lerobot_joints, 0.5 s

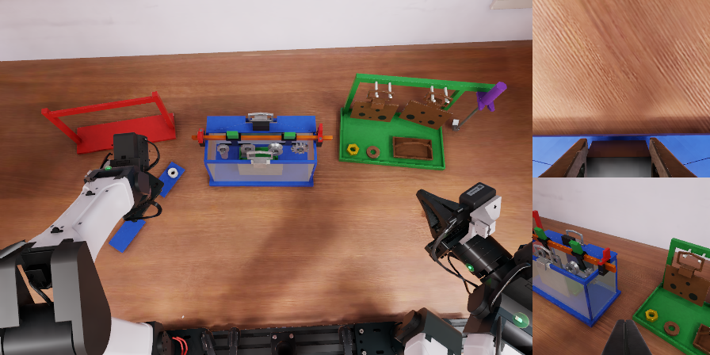R joints -38 33 29 -25 -65 -27, 233 -238 253, 85 48 -21, 49 -87 0, 0. L joints 2 98 53 -32 -16 -51, 319 316 34, 19 29 -94, 83 -55 0, 35. Camera 72 27 797, 35 -1 -94, -4 -100 0
{"right_j1.pos": -38.5, "right_j2.pos": 33.4, "right_j3.pos": 29.4, "right_j4.pos": -24.8, "right_j5.pos": -65.2, "right_j6.pos": -26.9, "right_grip.pos": 0, "left_j1.pos": 2.2, "left_j2.pos": 98.0, "left_j3.pos": 52.8, "left_j4.pos": -32.4, "left_j5.pos": -16.3, "left_j6.pos": -51.0, "left_grip.pos": 39}

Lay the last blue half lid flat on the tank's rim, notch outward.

{"right_j1.pos": -38.5, "right_j2.pos": 33.4, "right_j3.pos": 29.4, "right_j4.pos": -24.8, "right_j5.pos": -65.2, "right_j6.pos": -26.9, "right_grip.pos": 0, "left_j1.pos": 1.8, "left_j2.pos": 88.8, "left_j3.pos": 68.3, "left_j4.pos": -54.4, "left_j5.pos": -16.2, "left_j6.pos": -49.7, "left_grip.pos": 0}
